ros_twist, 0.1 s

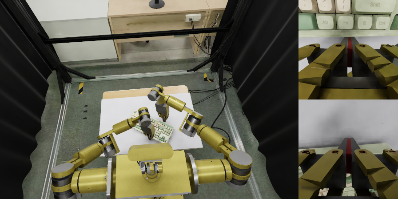R 451 -135 43, -25 -13 -96, -52 -82 25, 0. L 317 -7 35, -18 -9 -98, -54 -83 18, 0. Camera -102 0 1312, 51 -2 -86, -7 -100 -2

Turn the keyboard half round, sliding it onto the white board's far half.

right_twist: {linear: {x: -0.010, y: 0.005, z: 0.007}, angular: {x: -0.01, y: -0.02, z: -0.03}}
right_gripper: {position: 0.000}
left_twist: {linear: {x: 0.017, y: 0.017, z: 0.002}, angular: {x: -0.04, y: -0.01, z: -0.14}}
left_gripper: {position: 0.000}
